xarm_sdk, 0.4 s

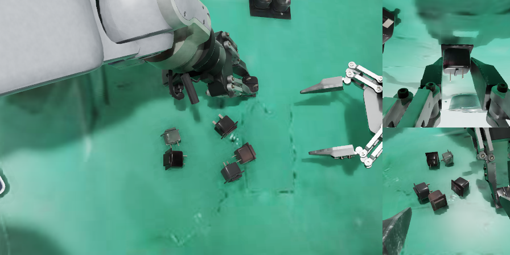R 324 -128 96, 0 83 -56, 100 0 0, 88. L 407 -71 27, 0 -69 -72, 100 0 0, 27. Camera 150 213 697, 26 -26 -93, -7 -97 25
right.set_servo_cartesian([324.3, -128.1, 96.5, -179.7, -55.9, 89.8])
right.set_gripper_position(850)
left.set_servo_cartesian([406.5, -71.1, 26.7, -179.8, 43.9, 90.2])
left.set_gripper_position(260)

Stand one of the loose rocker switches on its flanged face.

right.set_servo_cartesian([324.4, -128.1, 96.6, -179.7, -56.0, 89.7])
left.set_servo_cartesian([406.9, -72.2, 18.2, -179.8, 44.0, 90.2])
left.set_gripper_position(411)
